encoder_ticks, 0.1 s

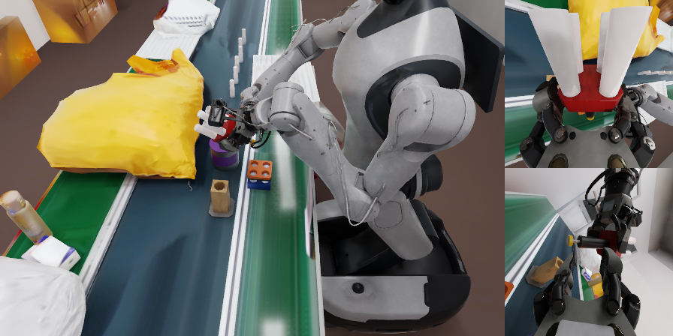R joints -40 -39 11 -86 -93 15 -56, 373 -42 261, 11 97 23, 41 -26 87, 46. L joints 71 -94 -65 -126 81 29 -85, 429 19 303, 66 -39 -64, -14 -90 41, 96. Camera 357 755 919, 0 -69 -73, -100 1 0
1593,1600,2178,1066,988,2219,1407,46,2857,979,1311,611,2975,2379,1083,96

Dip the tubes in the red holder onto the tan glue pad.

1594,1600,2178,1067,988,2219,1407,46,2545,1265,1461,714,2595,2643,1053,55
